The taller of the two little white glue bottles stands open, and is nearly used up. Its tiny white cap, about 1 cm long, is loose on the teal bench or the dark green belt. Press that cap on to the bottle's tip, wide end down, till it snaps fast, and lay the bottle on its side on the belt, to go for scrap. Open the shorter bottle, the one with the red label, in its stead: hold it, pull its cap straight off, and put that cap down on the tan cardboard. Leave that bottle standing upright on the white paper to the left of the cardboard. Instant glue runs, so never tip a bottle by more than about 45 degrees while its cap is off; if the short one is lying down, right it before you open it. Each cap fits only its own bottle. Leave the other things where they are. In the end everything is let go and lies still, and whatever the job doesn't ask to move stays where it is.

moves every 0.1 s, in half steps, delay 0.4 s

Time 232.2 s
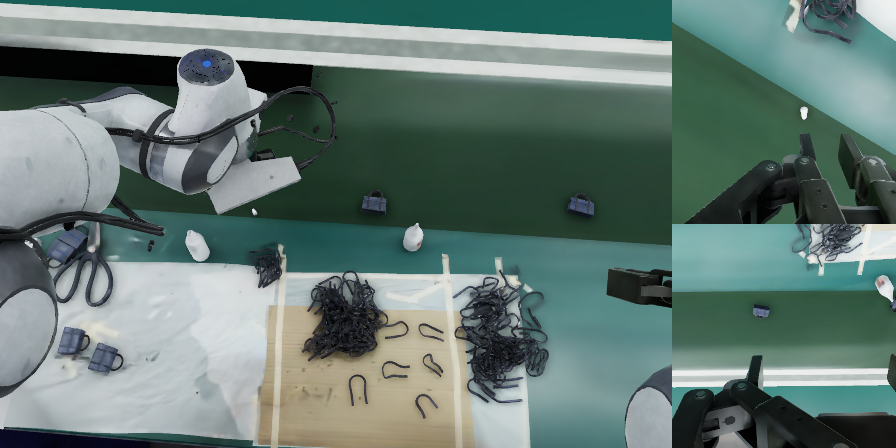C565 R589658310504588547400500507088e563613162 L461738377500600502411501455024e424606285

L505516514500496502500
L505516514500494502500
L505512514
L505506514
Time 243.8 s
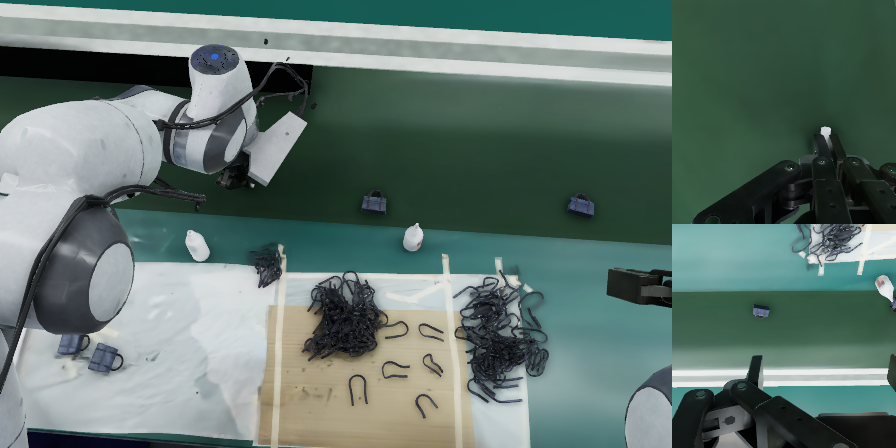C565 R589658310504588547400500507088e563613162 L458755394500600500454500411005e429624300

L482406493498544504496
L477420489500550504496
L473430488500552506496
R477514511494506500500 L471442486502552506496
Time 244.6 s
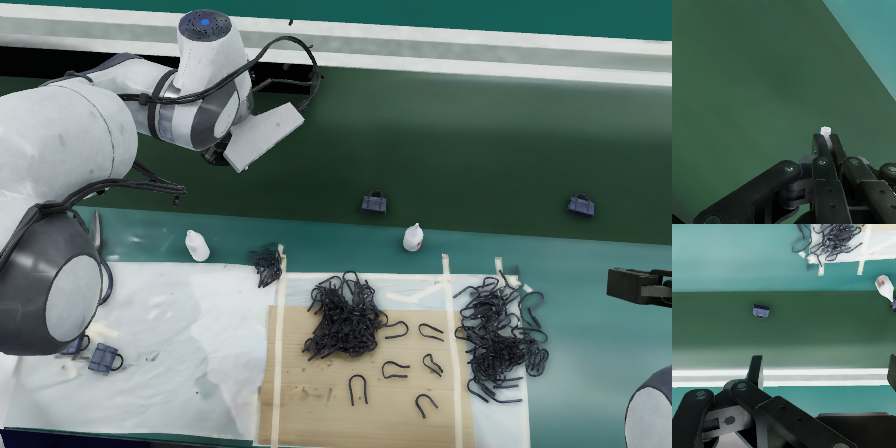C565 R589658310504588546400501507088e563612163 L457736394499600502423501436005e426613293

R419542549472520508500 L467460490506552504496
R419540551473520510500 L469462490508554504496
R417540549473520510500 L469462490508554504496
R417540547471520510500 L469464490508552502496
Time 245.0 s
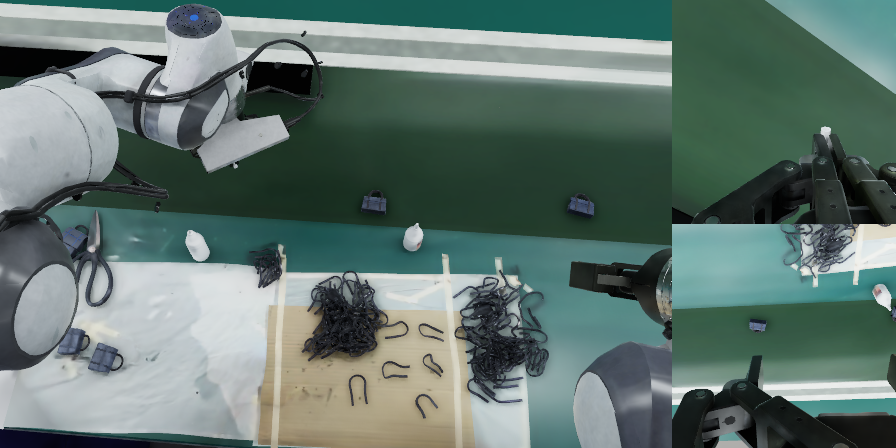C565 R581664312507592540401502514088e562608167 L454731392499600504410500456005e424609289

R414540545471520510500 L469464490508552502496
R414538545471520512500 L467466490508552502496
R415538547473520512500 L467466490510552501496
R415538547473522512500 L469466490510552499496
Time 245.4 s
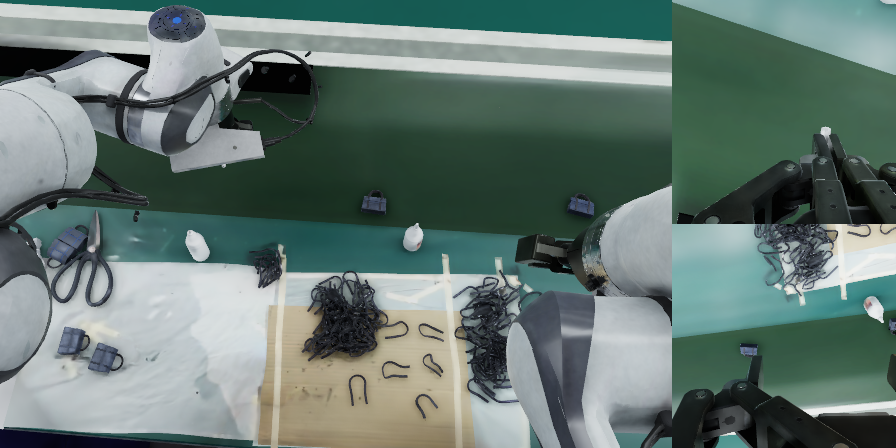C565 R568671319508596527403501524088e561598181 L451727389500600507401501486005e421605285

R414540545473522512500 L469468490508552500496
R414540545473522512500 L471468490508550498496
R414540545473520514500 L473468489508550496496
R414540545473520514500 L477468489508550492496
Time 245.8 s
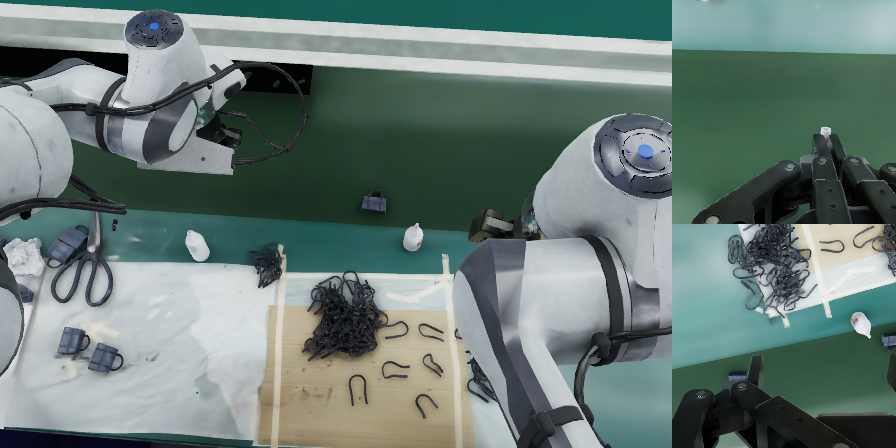C565 R558677323506598516405501531088e561592194 L447724388501599511401500511005e418602281

R414540545473522514500 L477468489510548491496
R414540545473522516500 L477470489510548491496
R412540545473522516500 L479470489511548489496
R412540545473522516500 L481470487511548487496
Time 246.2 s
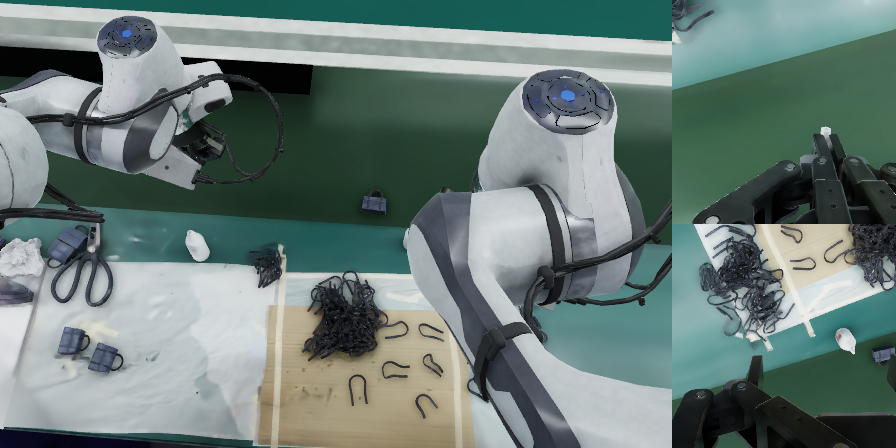C565 R546683329503600505408501540088e561588210 L443721386504599513408499538005e415599277

R412540543475522515500 L481470489513548487496
R410538543475520515500 L479472489513546485496
R408538543475520517500 L481472489513546485496
R408538541475520517500 L481472489513546483496
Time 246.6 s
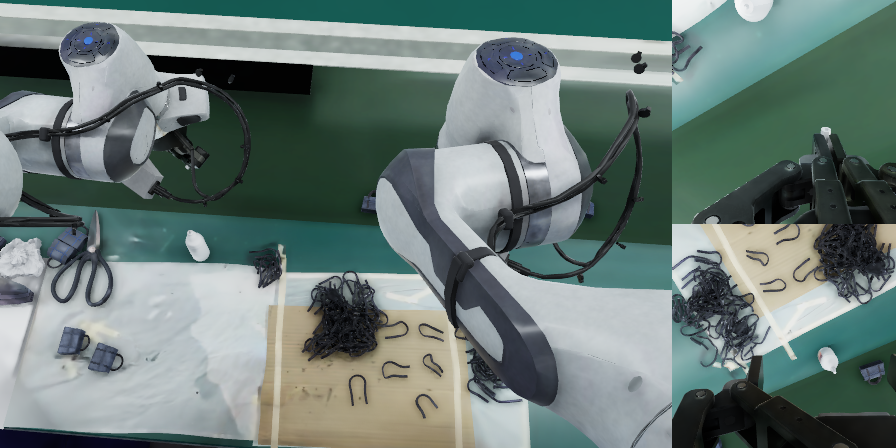C565 R535690334497600494413500549088e562587226 L440719384512598515422500562005e413597273

R408538543475522517500 L483472491513546481496
R410538543475522517500 L485474489511546479496
R408538543475520517500 L489474489511546477495
R408538543475520517500 L491474488509544473495
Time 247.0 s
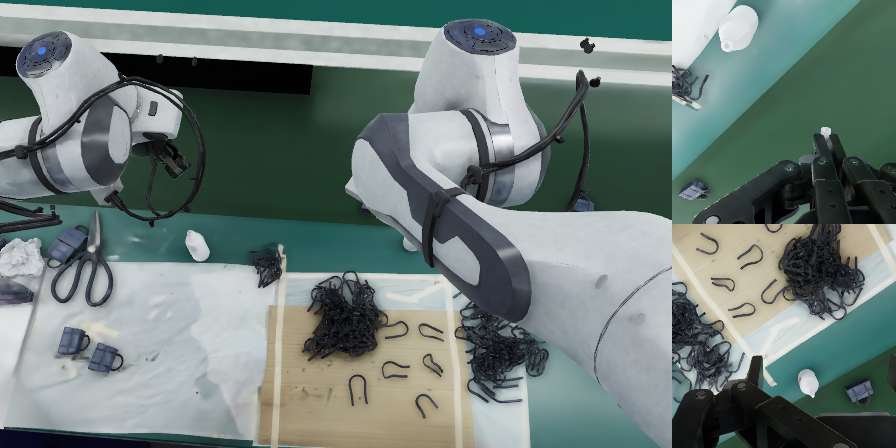C565 R524696340489598485418499557088e563589241 L437718381522596516441501580005e410596270

R408538541477520519500 L495474490508544471496
R408538541477520519500 L498474494508542467496
R408536541477520519500 L500474500508542465496
R408536543477520519500 L504476506506540460496
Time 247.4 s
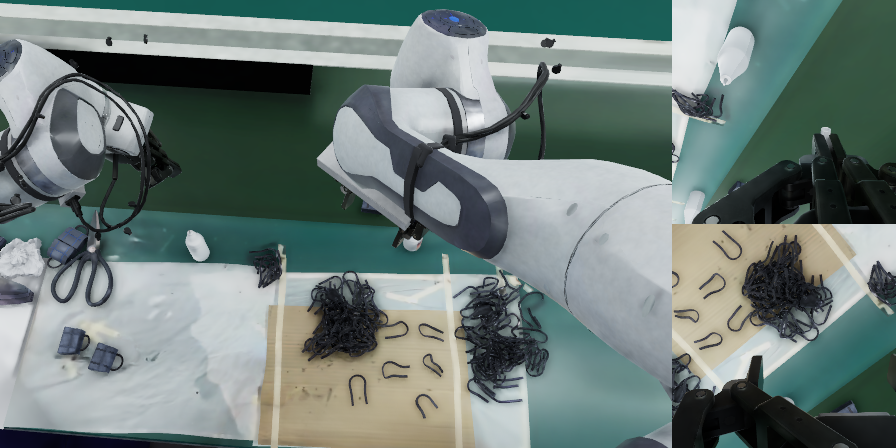C565 R512703345479595477424499565088e563594255 L434717378534593514463500593005e407595268

R406536541479520519500 L507478514505540456496
R406538541479520521500 L509480518503538452496
R406538541479520521500 L511482521503536450496
R406538543481522521500 L511484521501534448496
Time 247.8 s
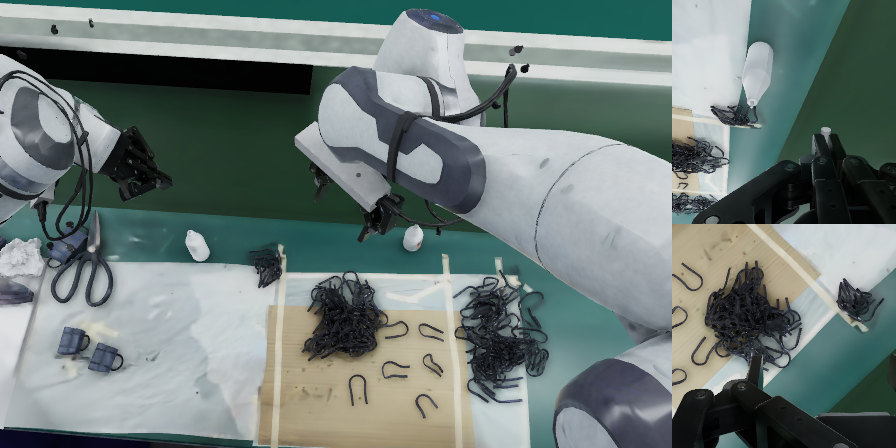C565 R500709350469590471430499571088e562601268 L432717371546588505486501599005e403595267

R406540545483522521500 L511486521499534446496
R404542544483522523500 L509488520497532446496
R404542540483522523500 L503492518495532448496
R404544538485522523500 L497498514491532448496
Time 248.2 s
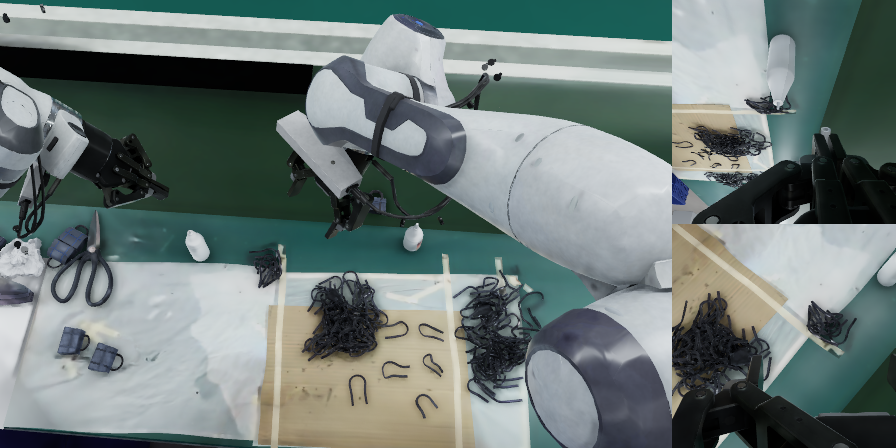C565 R488716355458584466437500577088e561609278 L431717367560579493507503600005e395599271

R404546536485522523500 L493502512489532451496
R405546527485522523500 L491506513487530451496
R405548521485522523500 L491510513487530451496
R429532516489518519500 L491508519490520465496
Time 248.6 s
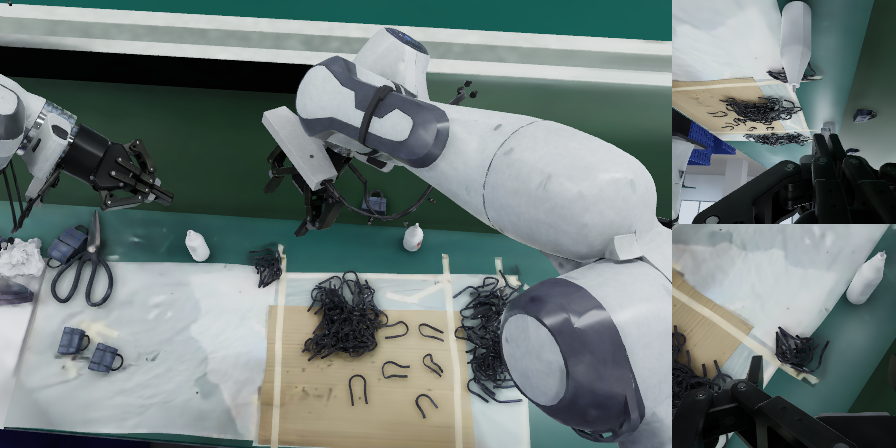C565 R477722359447577464444500583088e559618286 L434717364575563479525503597005e385608278

R436530510491516517500 L491510521490520469496
R442524505491516517500 L491508517490520473496
R444520503493514516500 L489506513491520474496
R456514503495510514500 L489506517495514480496
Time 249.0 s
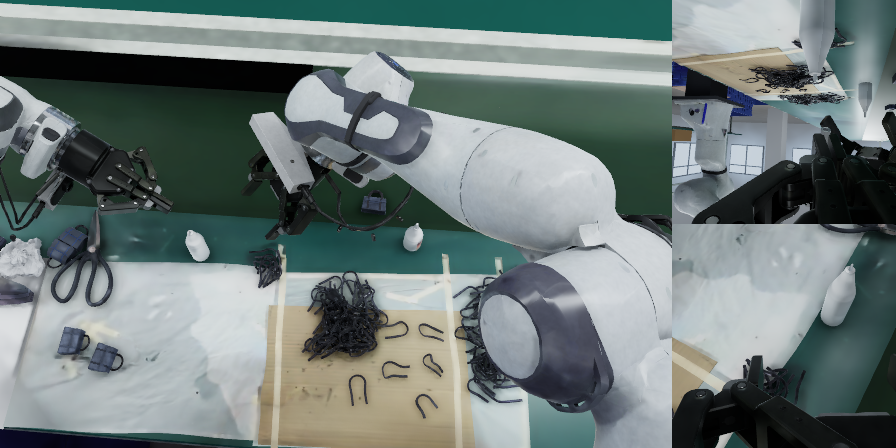C565 R464731361436568465453500588088e557627292 L434718361583541461542503591005e375623287

R462514502497508512500 L487508517495512482496
R464512502499508512500 L487508515495512484496
R466510502499508512500 L485506513495512486496
R468510502499506512500 L485508513495510488496
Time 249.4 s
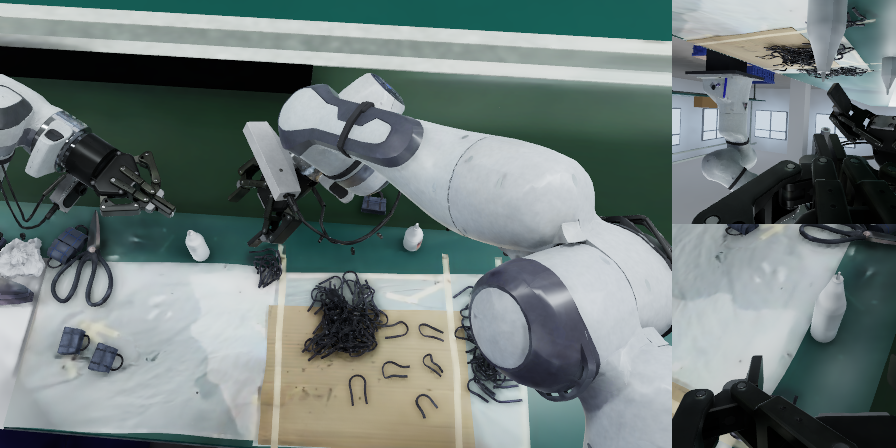C565 R457736361430563467458502591088e556632294 L435719360583528452550502587005e372634292

R470510500499506512500 L487508513495508488496
R472510500501506512500 L487510513495508488496
R472508500501506512500 L487510511495508490496
R474508499501506510500 L485510511495508490496
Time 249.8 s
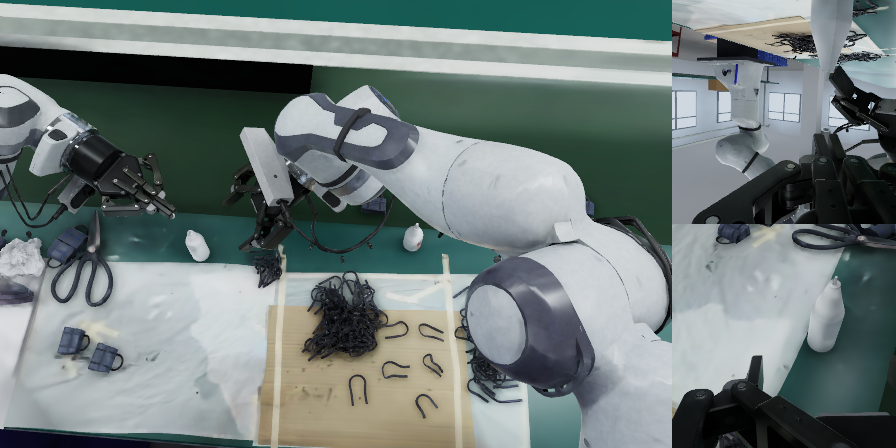C565 R454738360427561468461502592088e556634295 L435719359582522447554502584005e372640295

R480504499500504508500 L487510513498506492496
R484500501500504508500 L487508515
R488496503500502506500 L487508515
R488494503500502506500 L485506513
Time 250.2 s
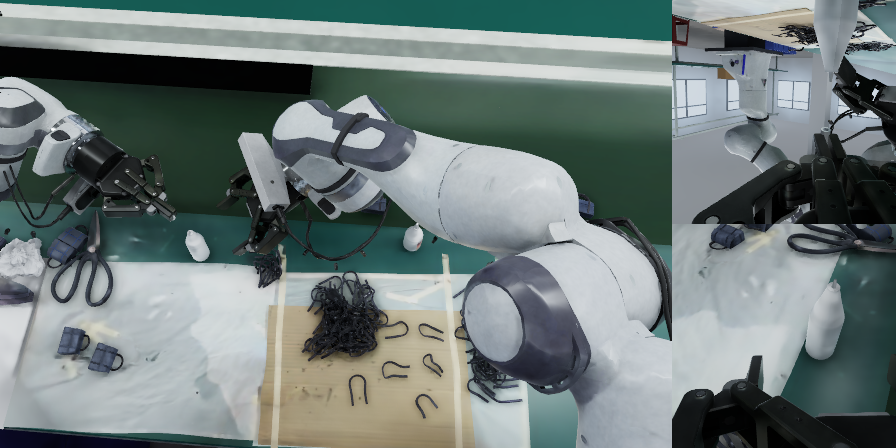C565 R452740360425558469463501593088e556636296 L435720359581517444557501582005e372644297

R490494503500502506500 L485504513
R490494503500502506500 L487504513
R492496502 L491504513
R494498502 L494502508
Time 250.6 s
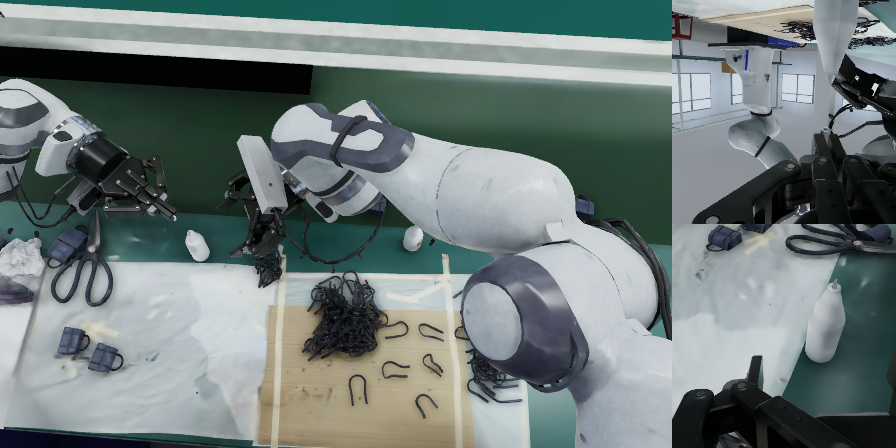C565 R451741359424558469464502593088e556637297 L435720359580515442558501581005e372647299

L498500504
L500498502
L500498500
hold
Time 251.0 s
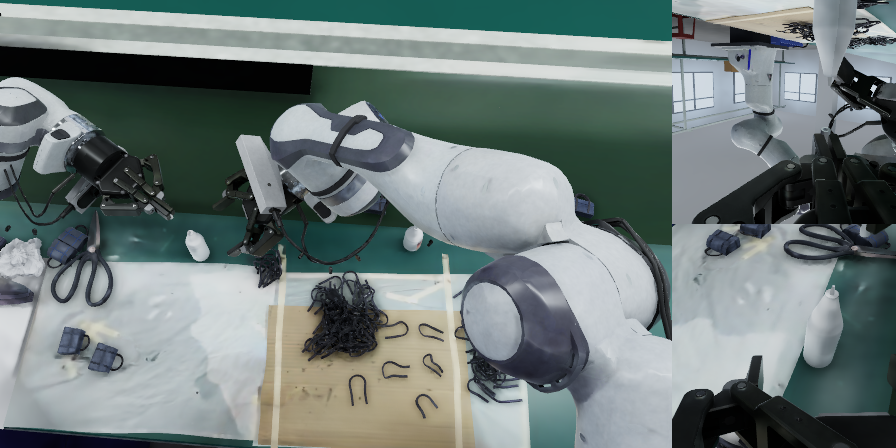C565 R450740359423557470464501593088e556637297 L434721360580514442559501581005e373649299

hold
hold
hold
hold
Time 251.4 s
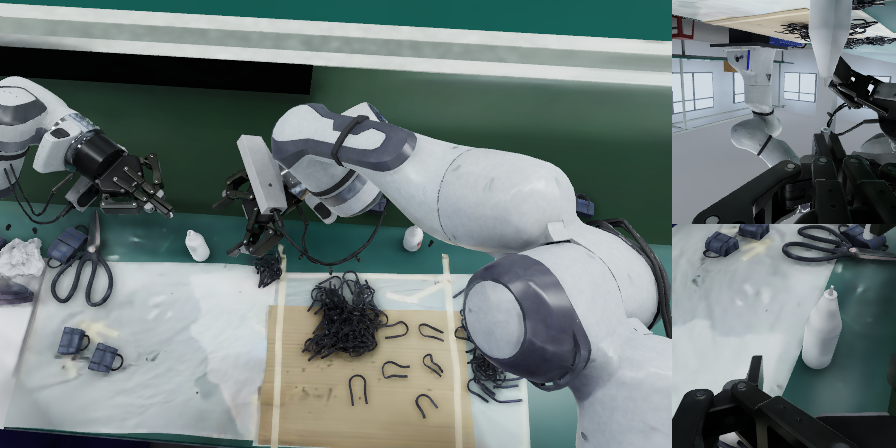C565 R450740360422556470464500593088e556638297 L434721361580514442558500581005e373650300

hold
R480516495
R459530490
R445542487
R435548488
R443542491
R454534497
R470522502500502500469
R480514503500502500469
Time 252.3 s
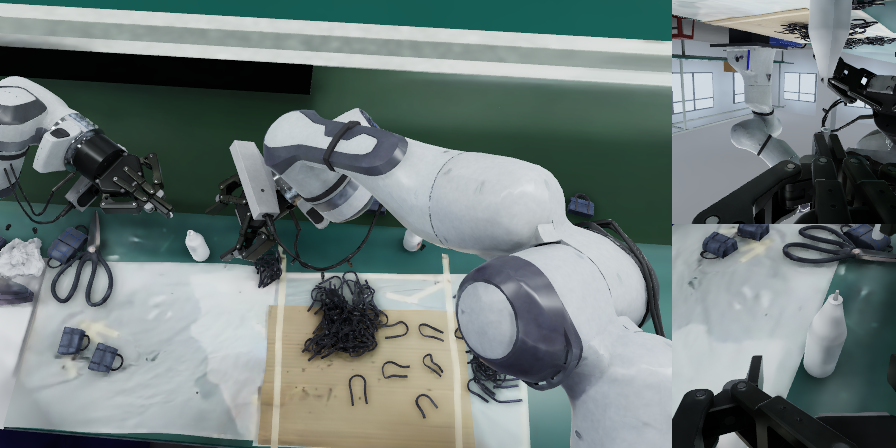C565 R444744357422556470464500593088e553641298 L434721361580514442558500581005e373650300

R488508505500502498471
R492504502500500498487
R492502502
R494502500
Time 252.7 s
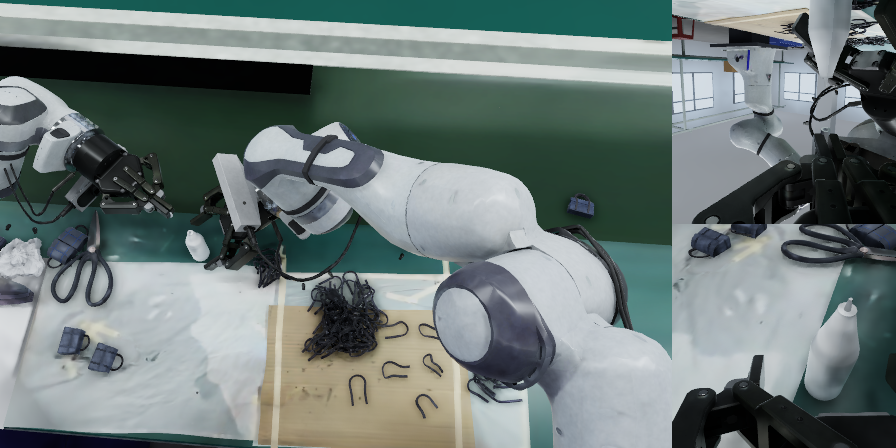C565 R439748356422555470464500593079e550645298 L434721361580514442558500581005e373650300

R494502500500500498460
R496504498500500498460
R496504500500500498460
R498504500500500498460
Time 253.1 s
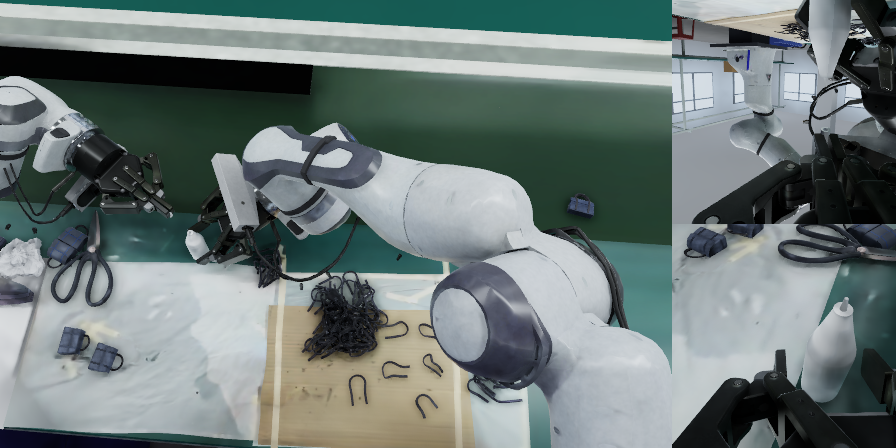C565 R438749357422555470464500593057e549646298 L434721361580514442558500581005e373650300

R500504502500500498468
R502504502500500498468
R504504502500500498468
R504504500
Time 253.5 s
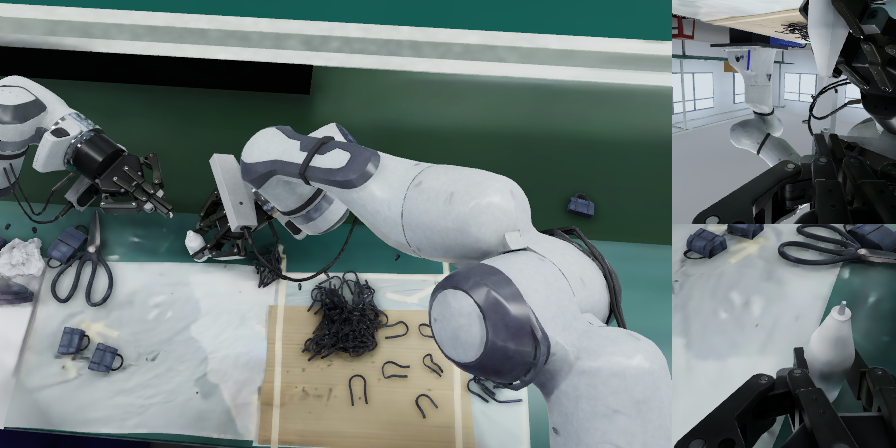C565 R437748356422555470464500593031e549646298 L434721361580514442559500581005e373650300

R504504500
R504504500
R504504500
R504504500
R504504500
R508502498508500508490 L514506491500502500496
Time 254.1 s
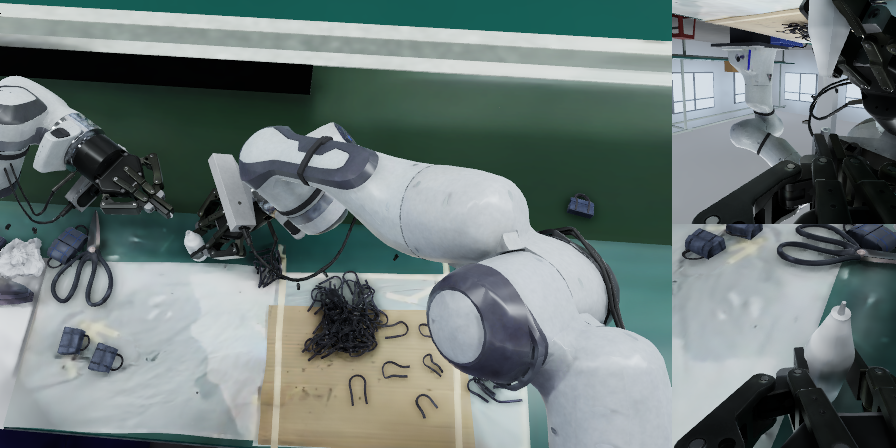C565 R437748357422555470464500593031e549646298 L434721360580514442559501581005e373650300

R510500495515502517490 L527512480500506500496
R514498493523500525490 L541516474500508500496
R517496487526500529490 L546518471502510500496
R517496487521500523490 L541514480504508500496
R515498487517500519490 L535512484506508500496
R513498487515500515490 L529510486506508500496
R509498487515500513490 L525508489506506500496
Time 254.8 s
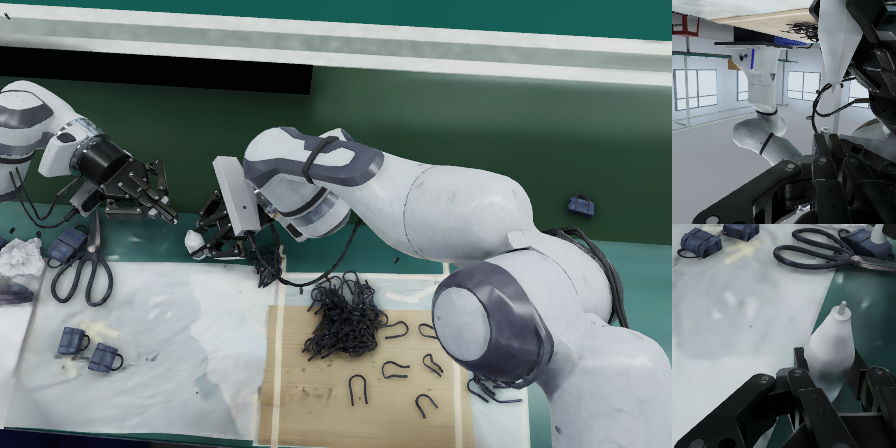C565 R437748357418551474465490593031e551646299 L437722357579513440561502579005e373649300

R507498488511500509490 L520506493506504498496
R507498488508500508490 L518506495506504498496
R507498488506500506490 L518506495506504498496
R505498488506500506490 L520508495506506498496
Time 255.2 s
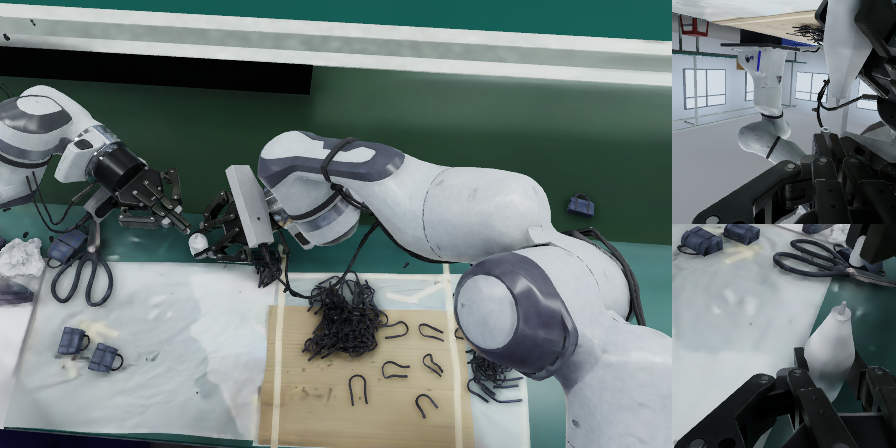C565 R438748357414546477466482592031e555647300 L441724354577514437563503578005e375648300

R505498490504500504490 L522508495506506498496
R505500490 L522508495508506498496
R505500490 L518506499508504498496
R504500492 L514504501506502498496
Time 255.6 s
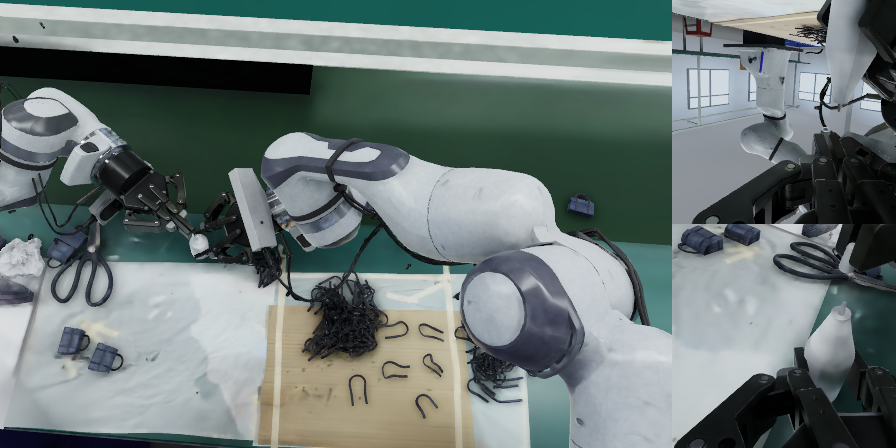C565 R438748357413545478466480592031e557647300 L443724353576513436564504577005e375648301

R500500492 L510502503506502498496
R500500494 L508500504506502498496
R498500494 L506500504506502498496
R498500494 L506500504506502498496
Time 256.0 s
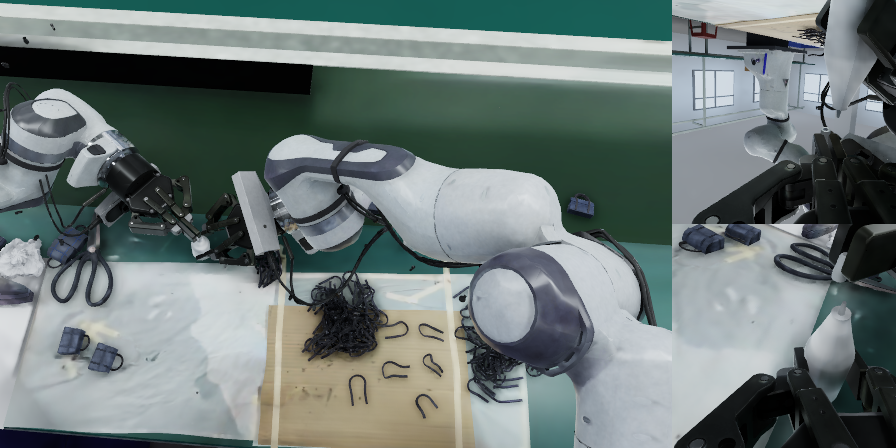C565 R439748356413544479467478592031e558647300 L445725352574514435566503575005e376648301

R498500496 L506502504
R498500496 L506502504
L504502502
hold
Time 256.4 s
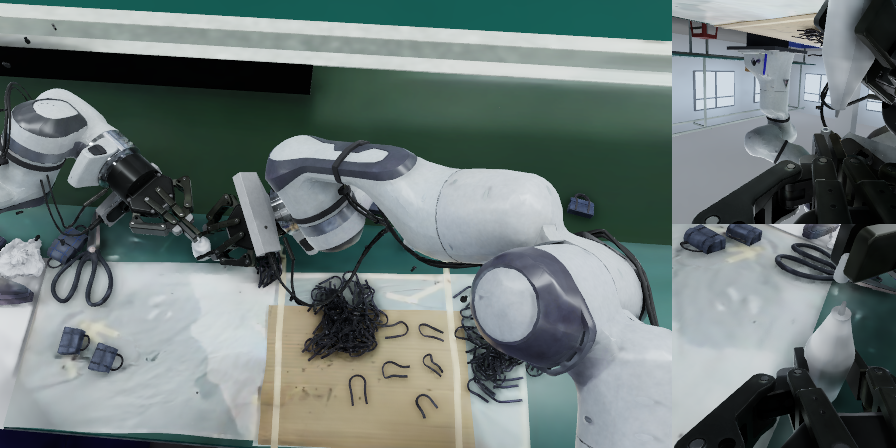C565 R439748356413544479467477592031e559647300 L445725352574514435566503575005e376648301

hold
hold
hold
hold
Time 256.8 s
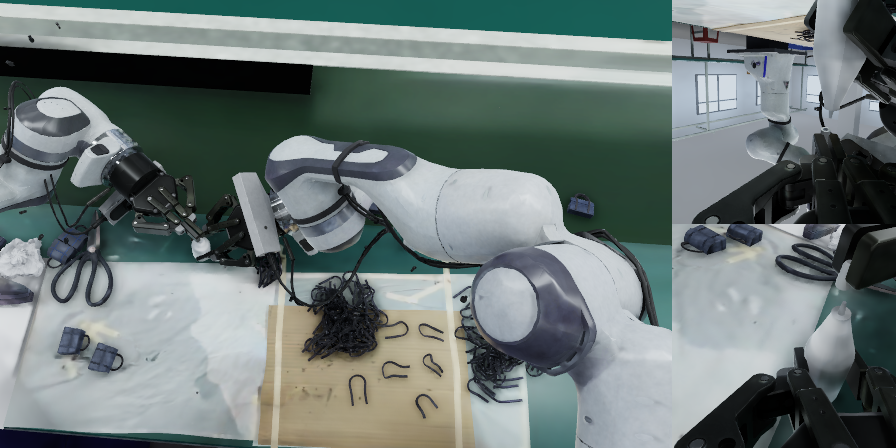C565 R439748356413544479467477592031e559647300 L446725352574515434566501575005e377648301

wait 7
L496502502
L496504504
L496508504
L496510504
L498512504
L498512504
L500514504
L502514504
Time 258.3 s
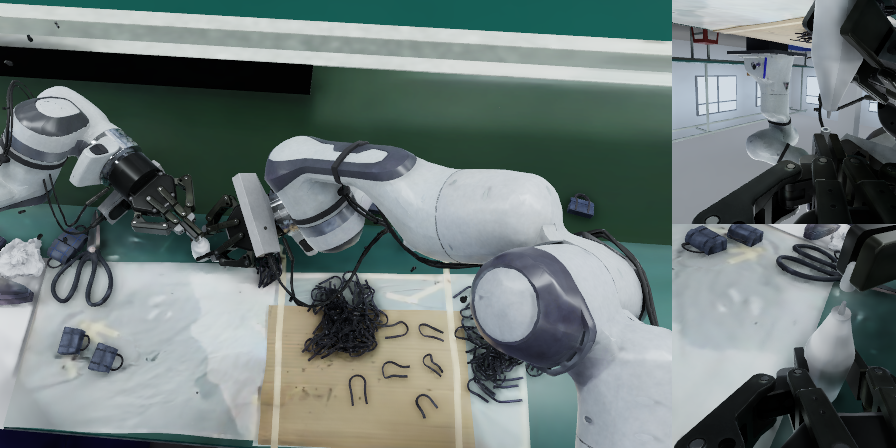C565 R439748355413544479467478592031e559647300 L445726352574515434566501575005e377648301

L502516504
L502516506
L504514506
L504514506
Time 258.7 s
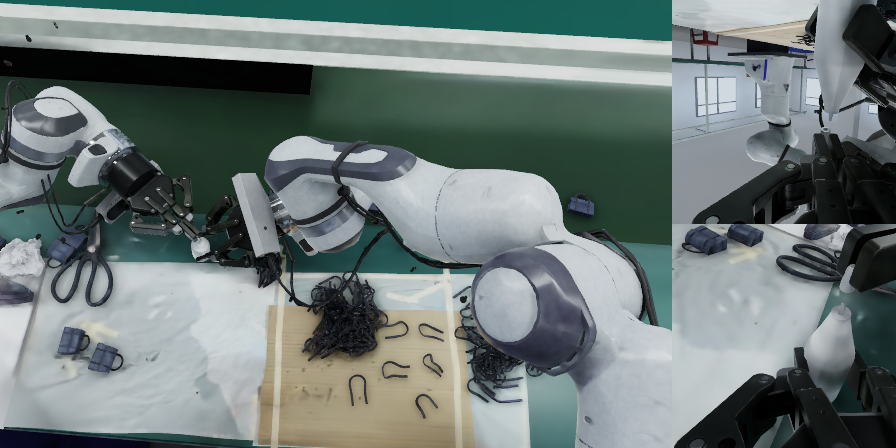C565 R439748355413544479467478592031e559647300 L444726352574516435566501575005e377648301

L504512504
L506510504
L506510504
L506508504
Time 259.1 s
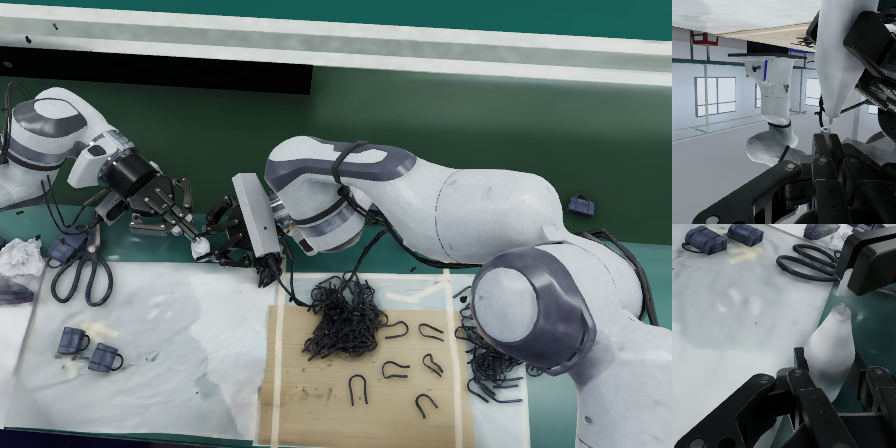C565 R439748355413544479467478592031e559647300 L444727352574516435566501575005e376648301

L504506504
hold
hold
hold
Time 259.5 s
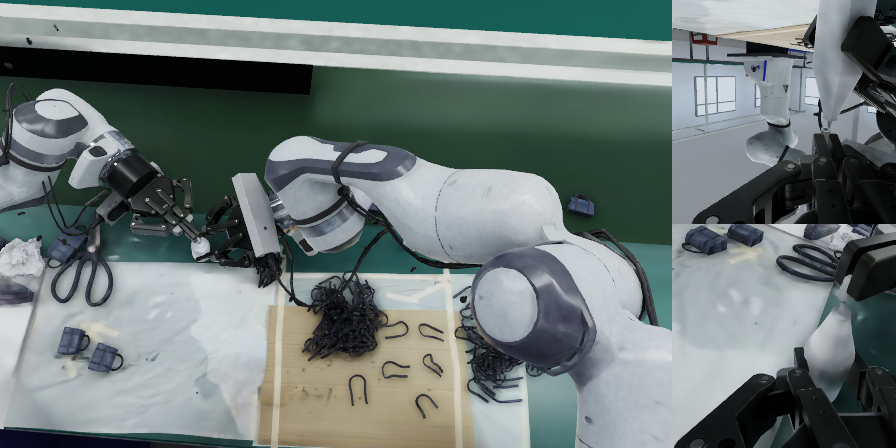C565 R439748355413544479467478592031e559647300 L444728353574515435566501575005e376649302

hold
hold
L498502498
L496502496
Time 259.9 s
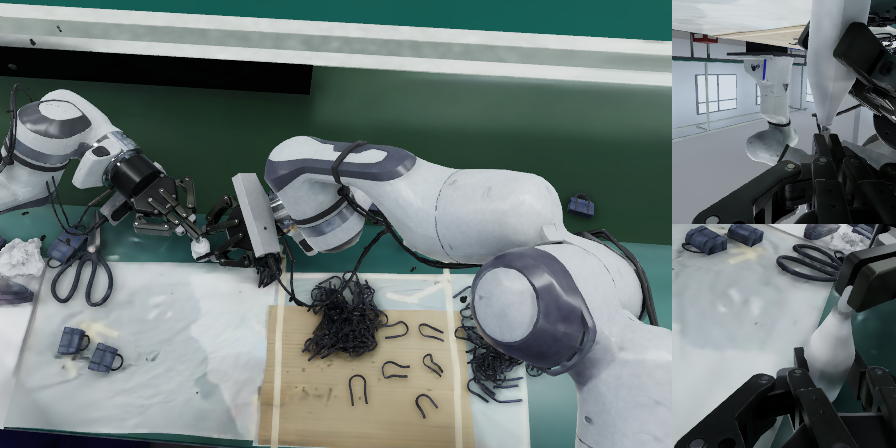C565 R439748355413544479467478592031e559647300 L445728353574515434566500575005e377651302

L496504496
L496508498
L496510500
L498512500
L496516502
L498516504
R504500502 L498518504
R504500502 L496522506
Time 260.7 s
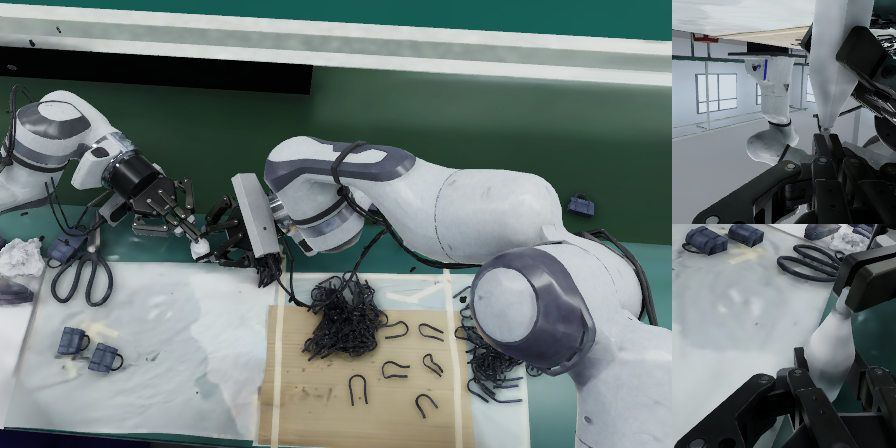C565 R439748355413544479467478592031e559647300 L444729353574514434566501575005e377651302

R504500502 L498522504
R504500502 L498522504
R504498502 L498522504
R504498502 L498522504
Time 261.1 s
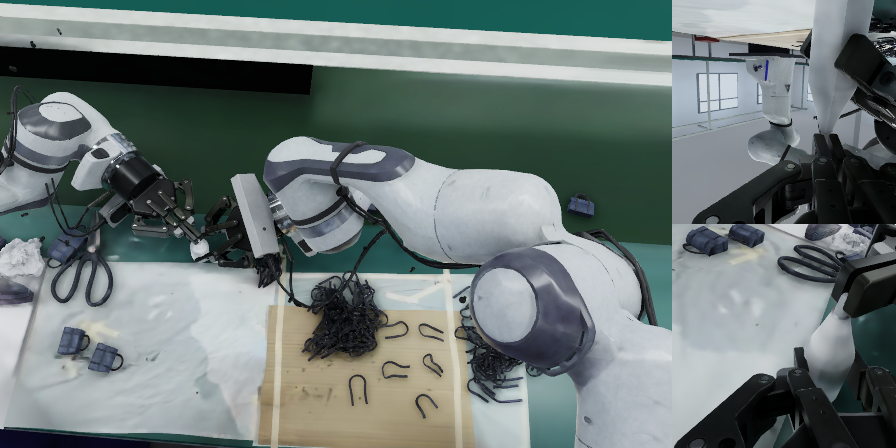C565 R439748355413544479467478592031e558647300 L444730353574514434567501574005e377652303

R504498502 L498522504
R504498502 L498522504
R504498502 L498522504
R504498502 L498522504
R504498502 L498522504
R504498502 L498522504
R504498502 L498522504
R504498502 L498522504
R502498502 L498522504
R502498502 L498522504
R502498502 L498522504
R502498502 L498522504
R502498502 L498522504
R502498502 L498522504
R502498502 L496522504
L496522504
L496528508
L497534510
L497534510
L496534508
L496518504502496504496
L498504500504496504496
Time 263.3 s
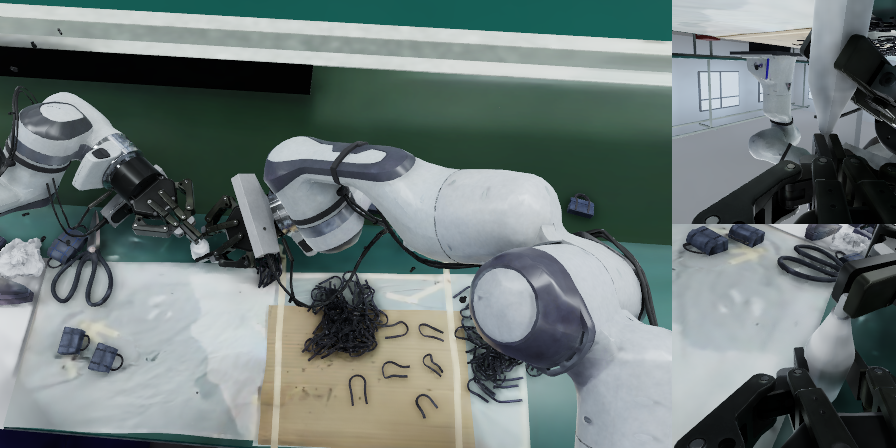C565 R439748355413544479466478592031e559647300 L444730353573513433567501574005e377653303

L498502500504496504538
L498502500504496504538
L498502500504496504537
L500496496502496504524
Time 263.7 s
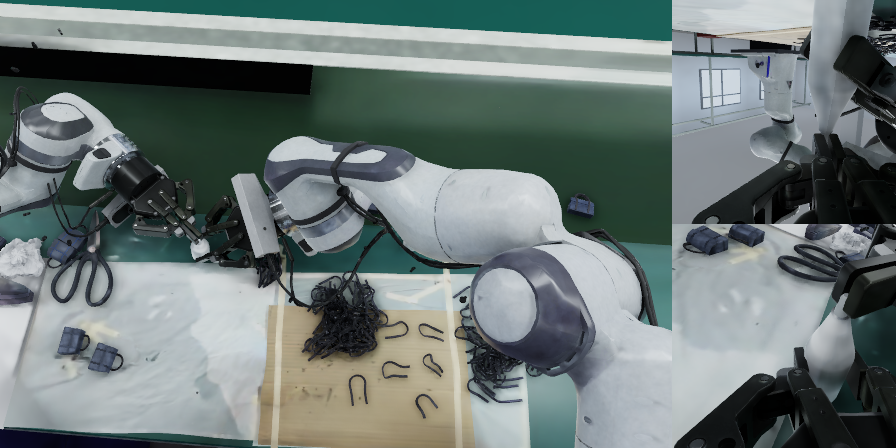C565 R439748355413544479466478592031e559647300 L444730353573512433567500574005e378654303

R494500496 L492486500502498502512
R494500496 L484478505
R494500496 L463458522
R494500496 L444442541
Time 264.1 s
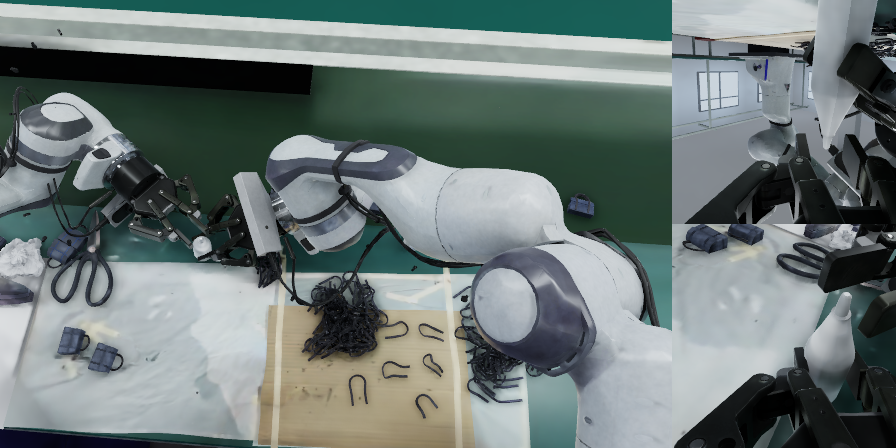C565 R440748356413544479467478592031e559646300 L444731354574513434567500575036e378654303

R494500496 L431430556
R494500496 L424426566
R494500496 L449450551
R494500496 L476476533494498500500
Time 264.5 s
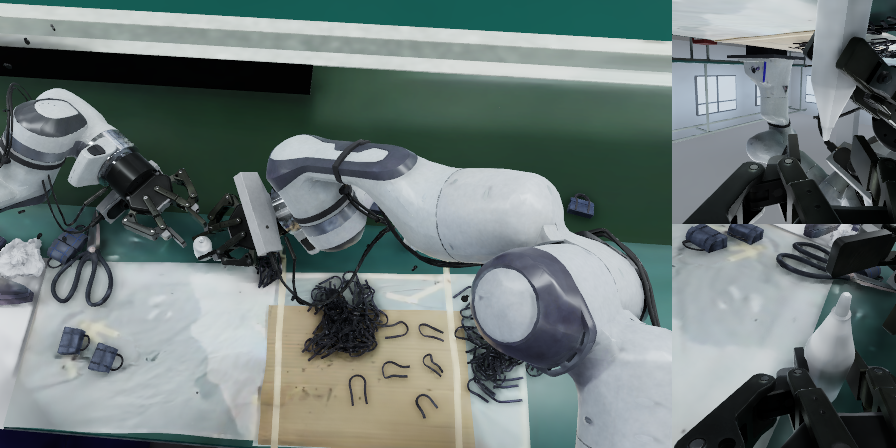C565 R440748356413544479467478592031e559646300 L441728356574515435566499575042e377653303

R494500496 L499498518492500500500
R494500498 L510506507492500498500
R496500500 L510504505492502498500
R496500502 L506500504492500498500
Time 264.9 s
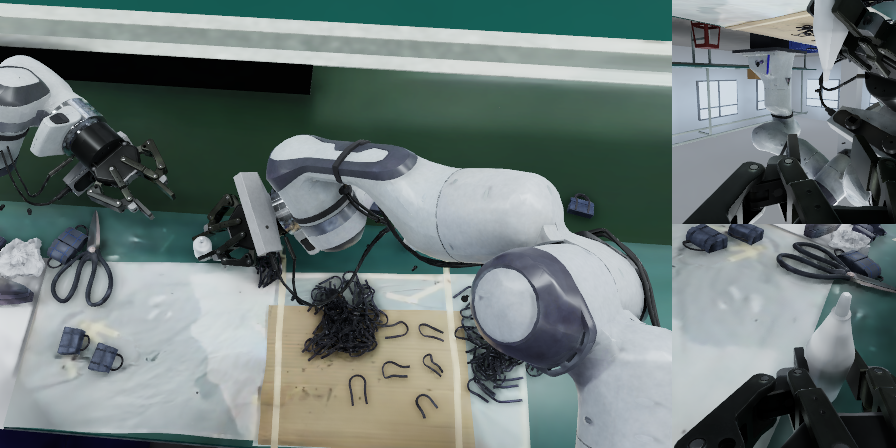C565 R440748356413544479467478592031e559646300 L431718363574517435566498575042e377654303

R498500504 L502498506
R498500504 L500496506
R498500504 L500494504
R498500504 L500494502
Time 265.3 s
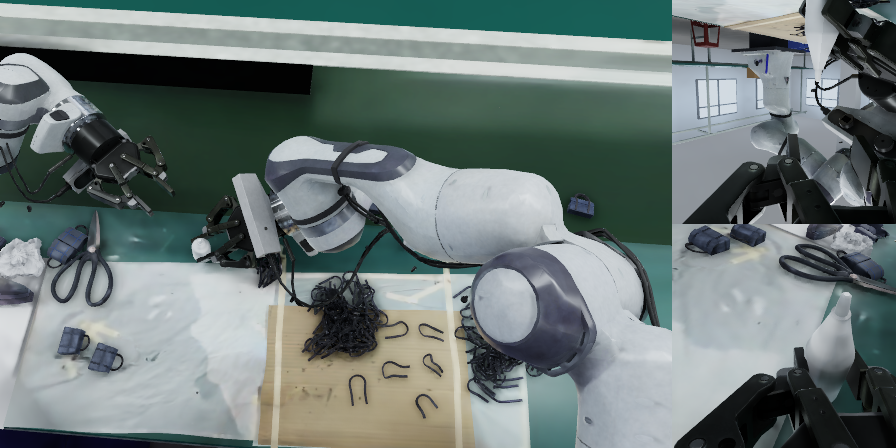C565 R439748355413544479466478591031e559646300 L431719364574516435566499575042e378656304

R498500504 L502494502
R498500504 L504494500
R498500504 L504494500
R498500504 L504494500
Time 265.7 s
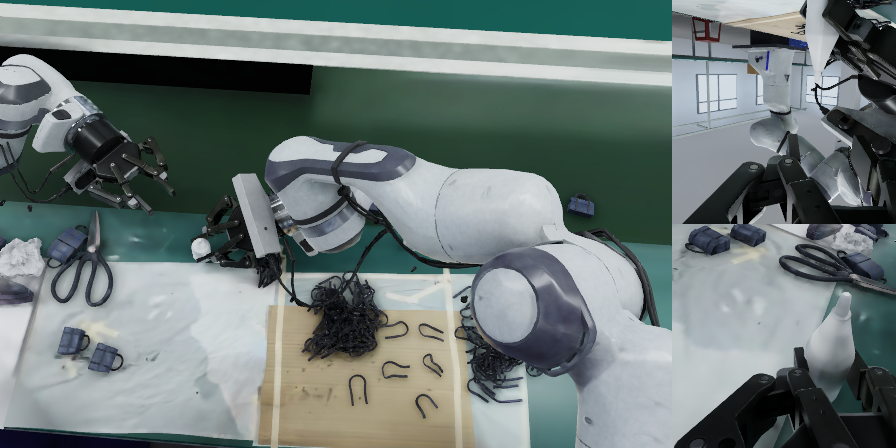C565 R439748355413544478466478591031e559646300 L431719364574515434566501575042e379658305

R498500504 L504496500
R498500504 L502496500
R498500504
R498500504
R498500504
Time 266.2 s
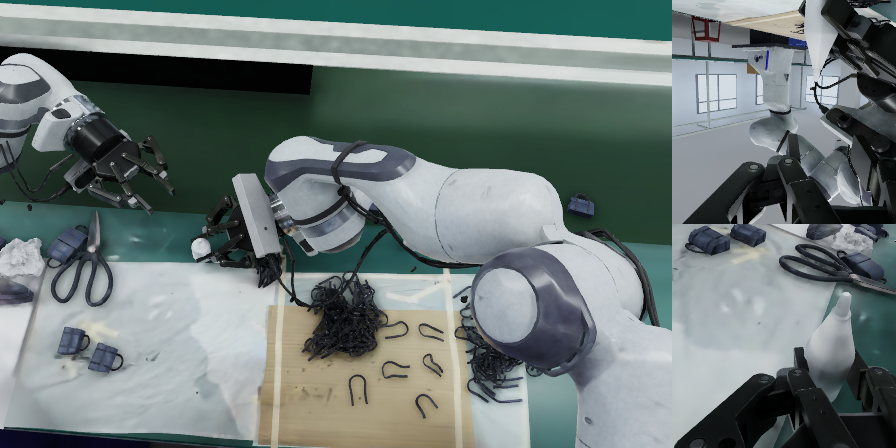C565 R439748355413544478466478591031e559646300 L431719364574515434566501575042e379658305

R498500504
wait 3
R511482511505496488490
R523466521508494471490
R546464533512488459490
R567464542515484447490
R581466545519482445490
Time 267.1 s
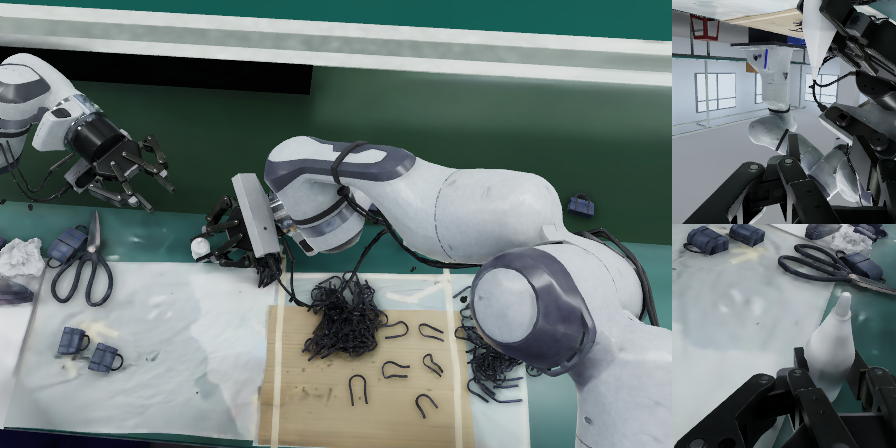C565 R439748355413544479467478592031e558646300 L431718365574514435566501575042e379658305

R591472547519480445490
R595480547519480445490
R599488548519480447490
R597490551519482447490
